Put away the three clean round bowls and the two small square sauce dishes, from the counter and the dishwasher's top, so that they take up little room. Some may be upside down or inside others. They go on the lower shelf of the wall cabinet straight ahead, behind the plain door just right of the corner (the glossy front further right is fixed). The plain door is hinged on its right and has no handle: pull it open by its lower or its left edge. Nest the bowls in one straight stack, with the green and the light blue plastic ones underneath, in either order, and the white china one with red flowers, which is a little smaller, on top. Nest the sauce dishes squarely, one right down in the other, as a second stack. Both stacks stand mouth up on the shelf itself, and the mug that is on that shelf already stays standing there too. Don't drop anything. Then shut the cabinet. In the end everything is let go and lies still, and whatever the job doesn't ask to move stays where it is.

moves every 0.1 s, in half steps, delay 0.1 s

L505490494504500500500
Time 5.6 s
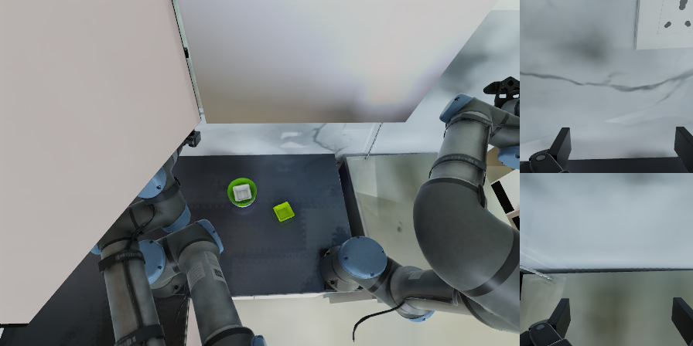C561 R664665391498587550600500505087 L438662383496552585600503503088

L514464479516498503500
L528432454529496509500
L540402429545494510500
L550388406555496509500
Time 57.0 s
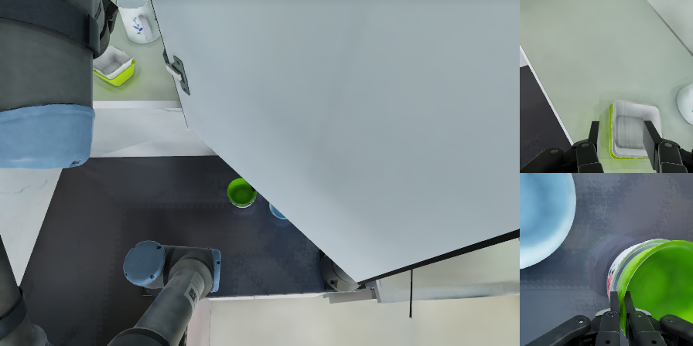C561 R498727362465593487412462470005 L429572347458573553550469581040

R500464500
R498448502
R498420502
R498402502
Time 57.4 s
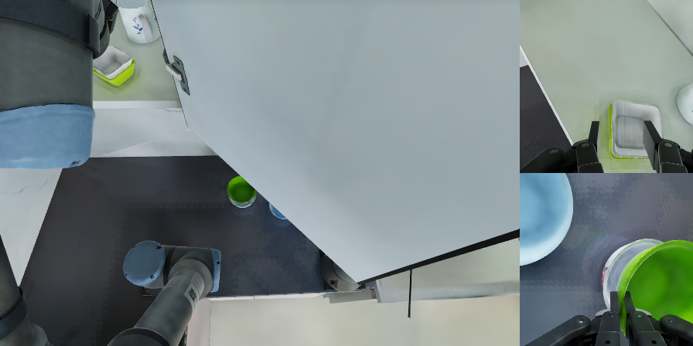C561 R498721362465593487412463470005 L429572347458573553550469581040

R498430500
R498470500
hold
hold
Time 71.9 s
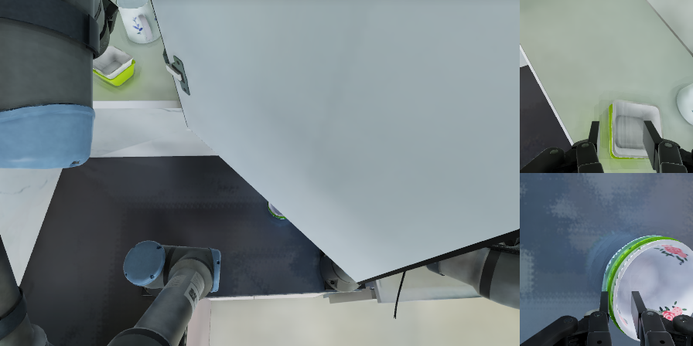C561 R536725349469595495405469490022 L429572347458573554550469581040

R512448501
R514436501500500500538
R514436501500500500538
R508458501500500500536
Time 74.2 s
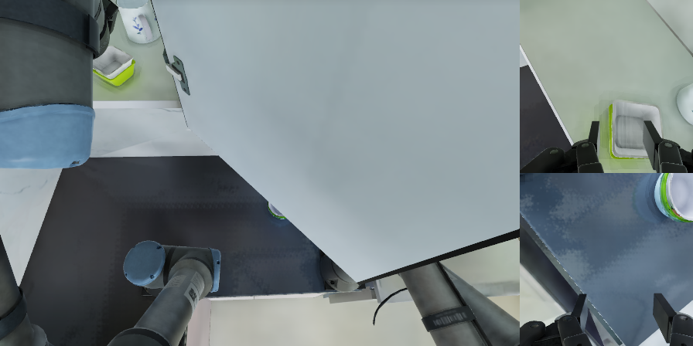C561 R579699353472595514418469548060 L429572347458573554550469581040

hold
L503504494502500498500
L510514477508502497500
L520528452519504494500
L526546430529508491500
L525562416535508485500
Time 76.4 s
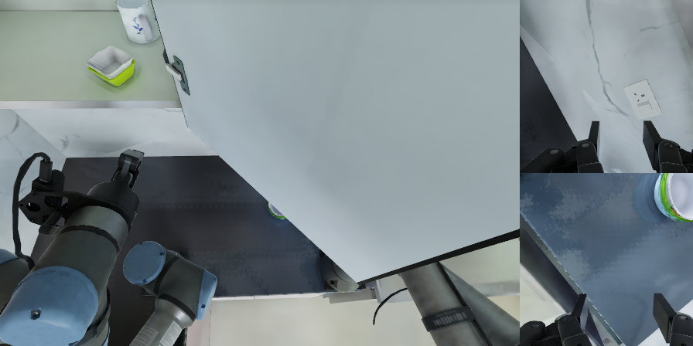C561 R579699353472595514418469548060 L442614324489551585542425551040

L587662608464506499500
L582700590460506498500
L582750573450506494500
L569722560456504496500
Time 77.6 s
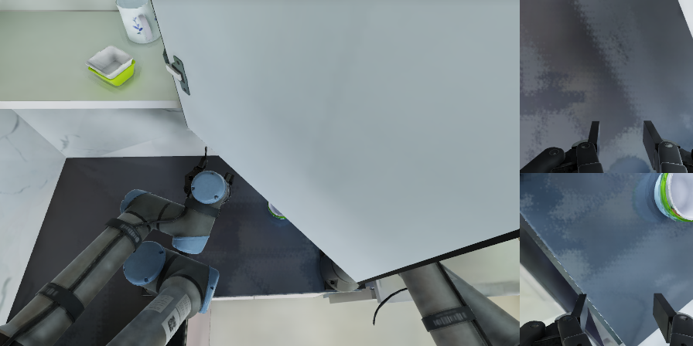C561 R579699353472595514418469548060 L472708347500593536542468585040

hold
L504502500500504504500
L514504505501512510500
L529508509504522518500
L547512512508532527500
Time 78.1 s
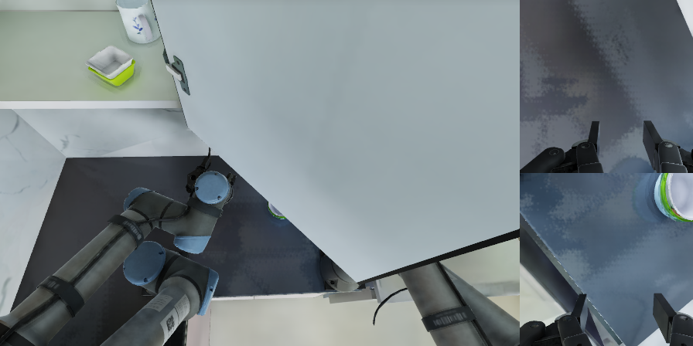C561 R579699353472595514418469548060 L473708347497593536547469583040

L565518512511542535500
L586524508517548540500
L603530497521552540500
L614534482525552538500
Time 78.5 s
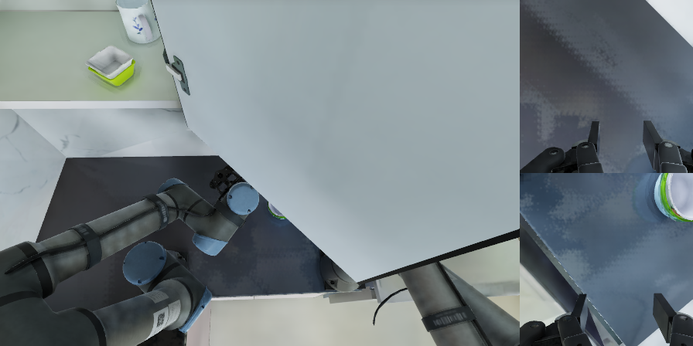C561 R579699353472595514418469548060 L486712349488588546573476564040

L615536468525552534500
L610536456525548530500
L595534450524540524500
L574528454521532518500
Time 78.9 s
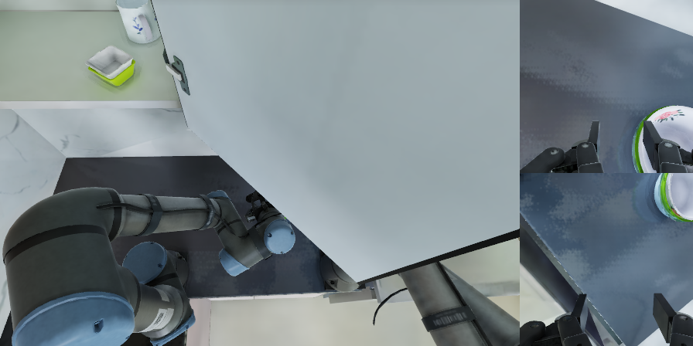C561 R579699353472595514418469548060 L506718343488576563593487534040

L545518468513520511500
L521506486506508505500
L506500497
hold
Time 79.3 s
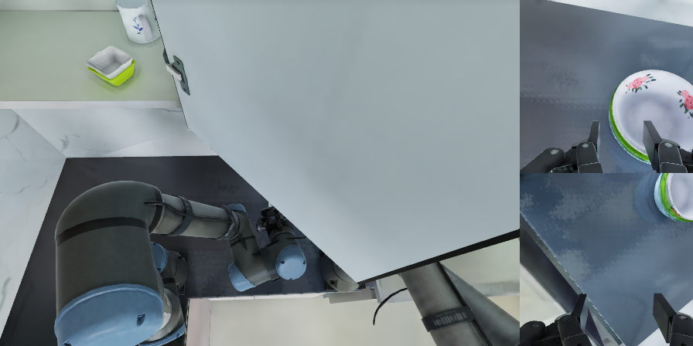C561 R579699353472595514418469548060 L514721338491570570597491522040

hold
hold
L497506510
L494514520
L492518527
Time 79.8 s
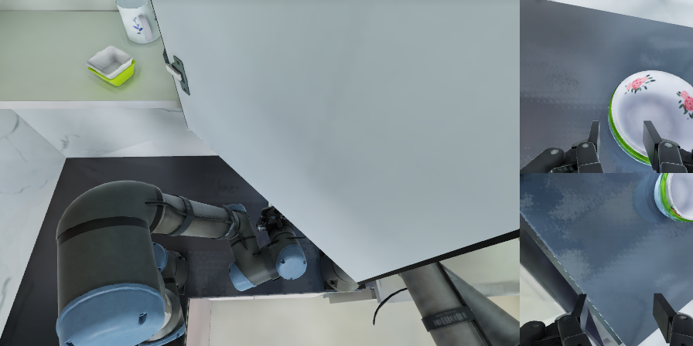C561 R579699353472595514418469548060 L514722339491570570597490523040

L492520527
L492518527500502500500
L494514518
L497514516
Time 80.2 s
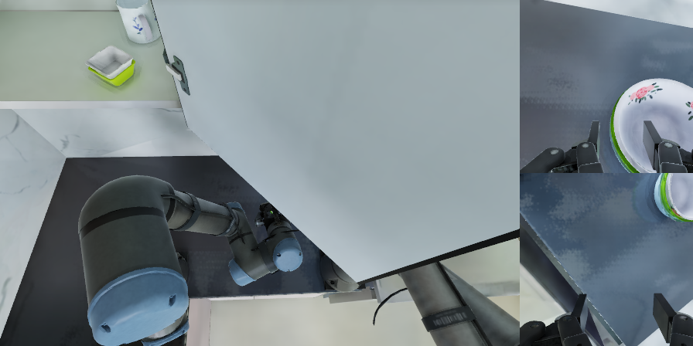C561 R579699353472595514418469548060 L513725344491570571597490522040

L497518516
L496524522
L497518516
L497516514
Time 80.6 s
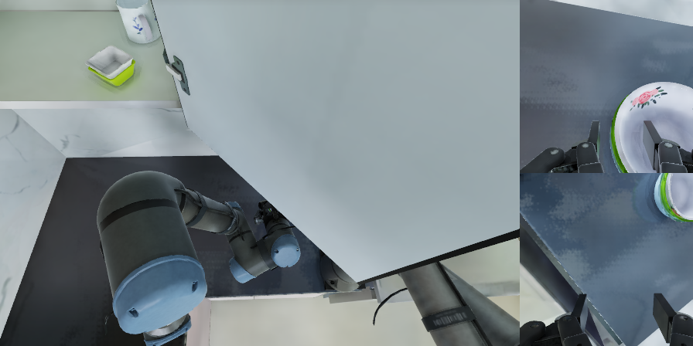C561 R579699353472595514418469548060 L513728347491570571597490522040

L497514514
L497514512500500500460
L497508508500500500460
L498504502500500500461
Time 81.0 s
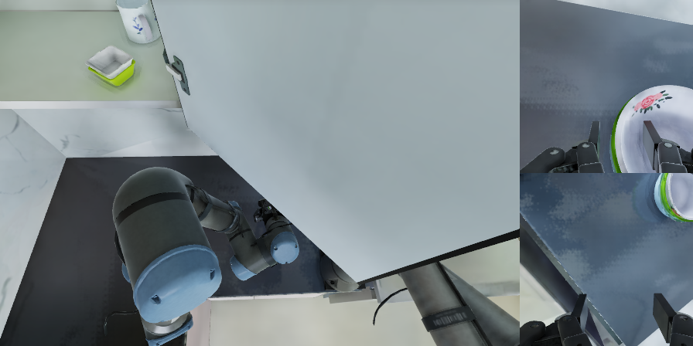C561 R579699353472595514418469548060 L512730349491570571597490522032

L498502500500500500476
L498502500500500502486
L498502500500500502486
L498494500498500502486
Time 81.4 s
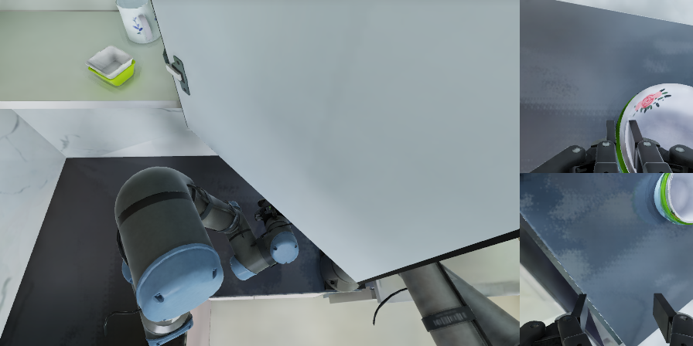C561 R579699353472595514418469548060 L512731349491570571597490522014

L500486498
L500464500
L502448502
L502434502
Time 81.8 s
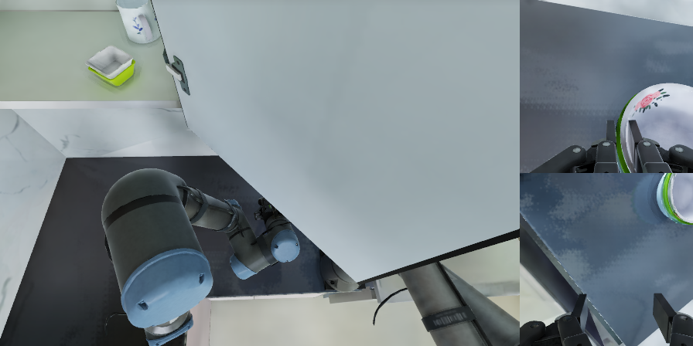C561 R579699353472595514418469548060 L512727349490571570597492522013

L502432500
L502428500
L502430500
L502454502
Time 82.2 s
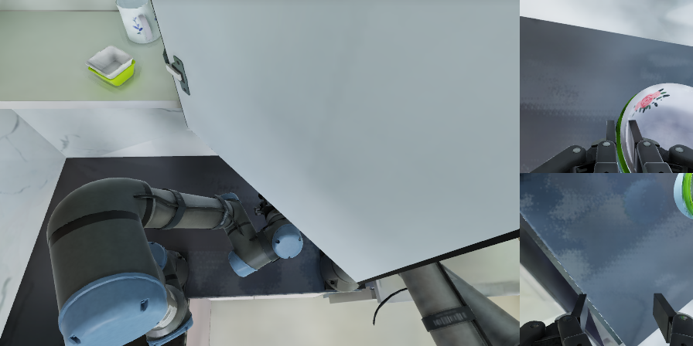C561 R579699353472595514418469548060 L512715349490571570597492522013

L500480500
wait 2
L493494507502498498490
L474478522502490498490
L442458545502480498490
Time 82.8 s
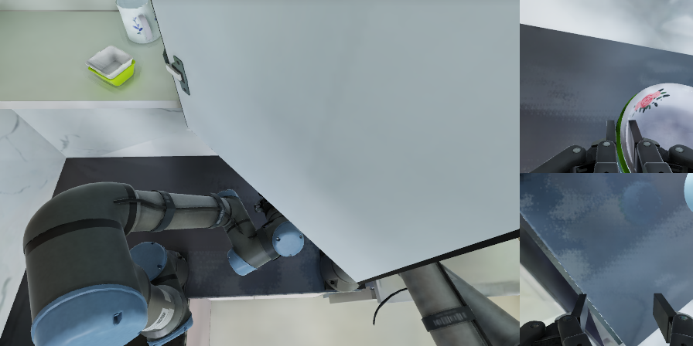C561 R579699353472595514418469548060 L511710350490570570597491523013

L406436562500470500490
L375418571502462500490
L344406567502454500490
L317398554504448500490
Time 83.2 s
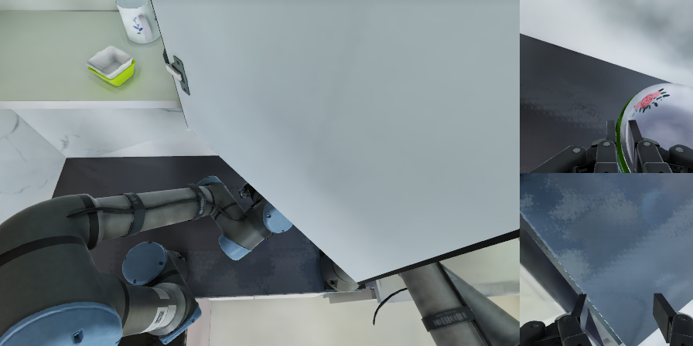C561 R579699353472595514418469548060 L493699361476570567591491541013

L292396532502444500490
L281398503504440500490
L278404470504438500490
L287414437504438500490
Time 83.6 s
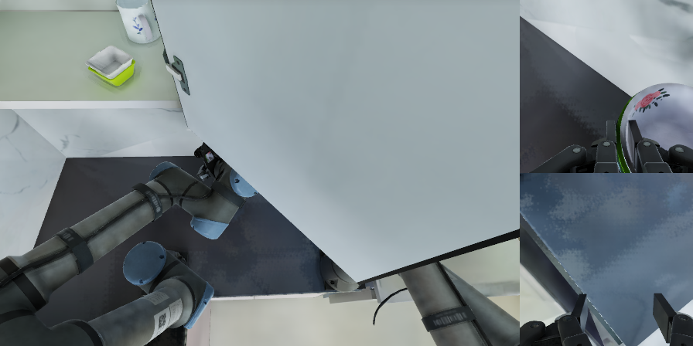C561 R579699353472595514418469548060 L455681365453569555570491571013

L303424406502438500490
L329438385504440500490
L359452373504444500490
L389466370504450502490
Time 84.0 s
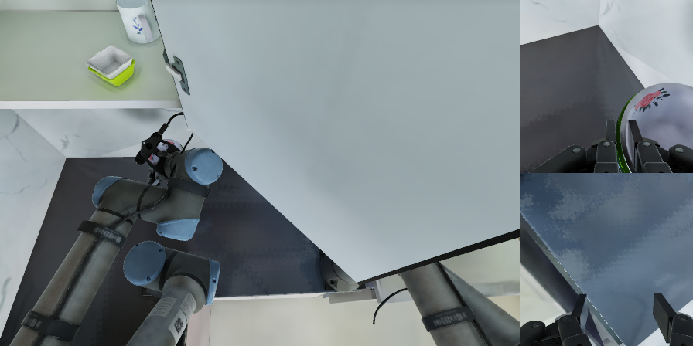C561 R579699353472595514418469548060 L420668347435568534538490592013

L417478376502456502490
L443486393502464502490
L463492418502474500490
L480496450500484500490
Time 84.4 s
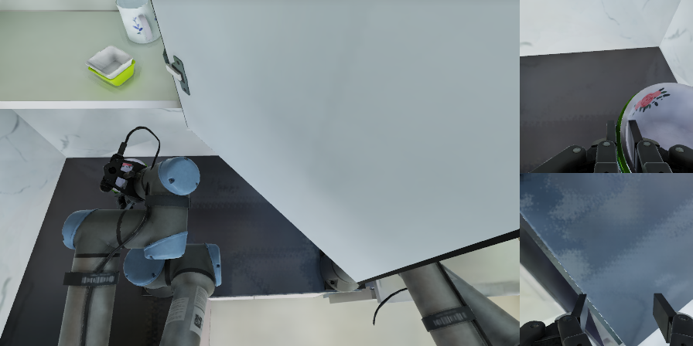C561 R579699353472595514418469548060 L405664326428567516512489599013

L492496479500494500490
L498498496
L500498500
hold
